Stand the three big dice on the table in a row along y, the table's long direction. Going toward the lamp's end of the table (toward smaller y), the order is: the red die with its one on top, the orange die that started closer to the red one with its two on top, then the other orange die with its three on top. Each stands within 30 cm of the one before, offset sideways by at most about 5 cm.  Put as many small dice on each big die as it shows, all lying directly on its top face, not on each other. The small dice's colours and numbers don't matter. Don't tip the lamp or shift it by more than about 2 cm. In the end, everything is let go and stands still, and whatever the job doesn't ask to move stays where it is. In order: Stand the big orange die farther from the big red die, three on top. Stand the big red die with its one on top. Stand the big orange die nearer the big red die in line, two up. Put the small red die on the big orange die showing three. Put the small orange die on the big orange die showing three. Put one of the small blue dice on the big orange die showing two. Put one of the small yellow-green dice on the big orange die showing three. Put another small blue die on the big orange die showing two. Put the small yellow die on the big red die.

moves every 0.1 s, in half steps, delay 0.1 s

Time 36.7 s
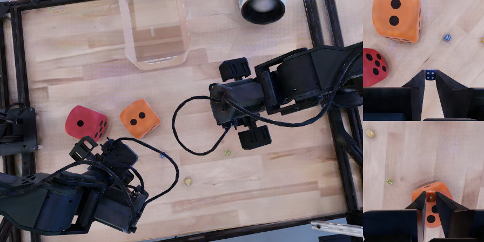C586 R530647266476597494476500597013 L466648238516597518571501430013

R537504505 L538490608500520500490
R511500502 L537496607500520500490
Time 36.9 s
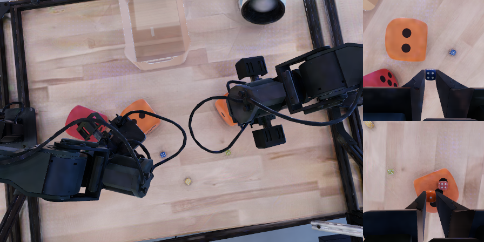C586 R536647267476597494478500598013 L469646246517597518567502426013

L528504582500516500490
L522508560500512500490
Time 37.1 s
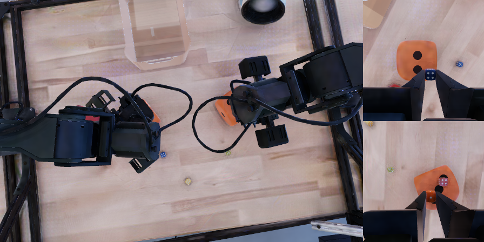C586 R537647267476597495479500598013 L473646259518597516561501421013

L512506526500506500490
L504502510
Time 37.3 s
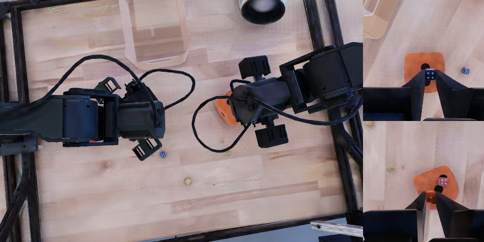C586 R537647267476597495479500598013 L474647263519597515559501419013

hold
hold
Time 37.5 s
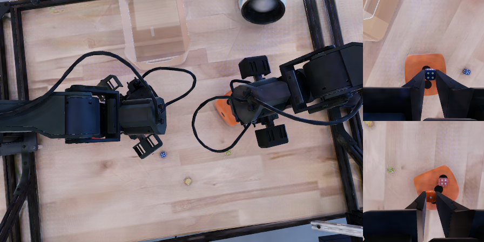C586 R537647267476597495479500598013 L475647264519597515557501418013

hold
R497516499 L502516499
R494532499 L503532498
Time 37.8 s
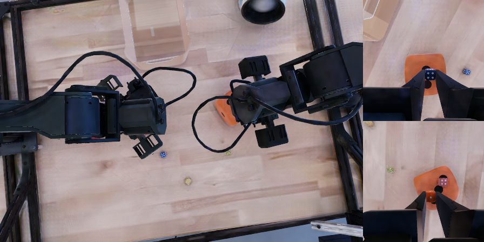C586 R537647267475597495479500598013 L475647264519597515557501418013

R496536500 L502534499
R497526499 L500524500
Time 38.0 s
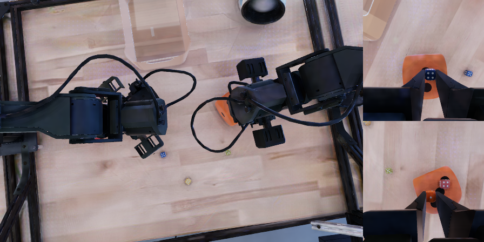C586 R537651267475597495479500598013 L475651264519597515557501418013

R500516500 L500514500
R502512499 L501512502
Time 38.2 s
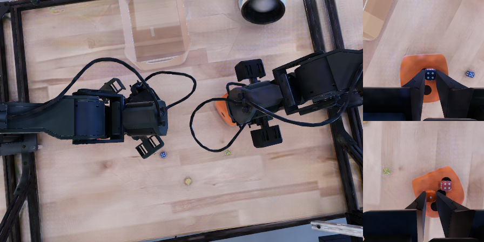C586 R536652267475597495479500598013 L475652264519597515557501418013

R501508502500500500514 L500508500500500500514
R501504502500500500510 L498502501500500500510
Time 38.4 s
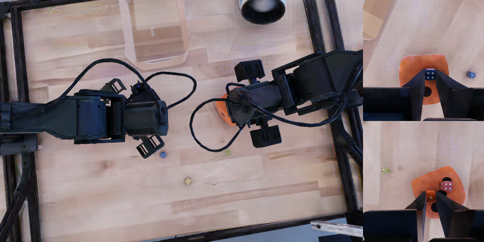C586 R536654267475597495479500598013 L476653264519597515557501418013

R500502500500500500507 L498500501500500500507
hold
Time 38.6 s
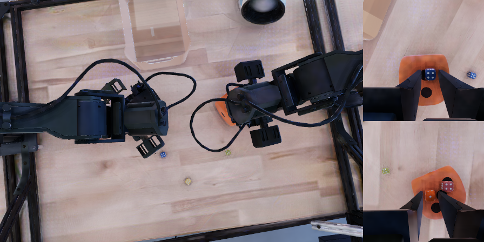C586 R536654267475597495479500598022 L476654264519597515558501418022

hold
hold
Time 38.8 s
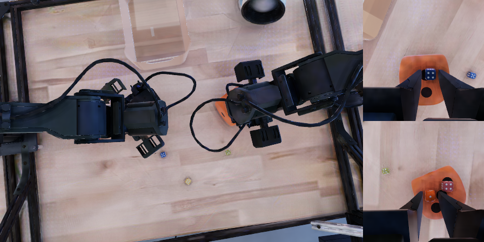C586 R536654267475597495479500598022 L476654264519597515558501418022

R503484501 L497484499
R504466502 L496466498502500499500
R500466486500486500500 L502468477509502485500
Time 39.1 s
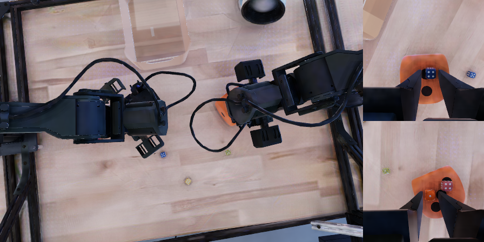C586 R536652267475597495479500598022 L475652264519597515558501418022

R499478469500472500500 L504480457516504473500
R493506433500460500510 L510508423521504465511
